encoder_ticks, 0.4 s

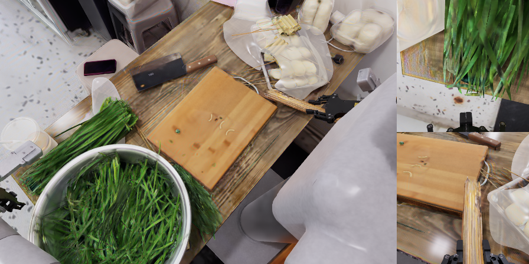R joints 28 91 -131 -127 20 -42 -54, 146 -262 69, 80 32 -50, 37 -93 0, 25. L joints -66 45 59 -37 22 -4 -69, 570 512 66, 28 4 -96, -95 -14 -29, 0. Camera 141 236 751, 27 -27 -92, -72 -69 0
2364,3085,559,602,2277,1568,1434,25,1296,2562,2715,1624,2295,2008,1265,0

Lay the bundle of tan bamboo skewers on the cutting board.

2423,3158,661,564,2360,1679,1729,0,1296,2562,2715,1624,2295,2008,1265,0
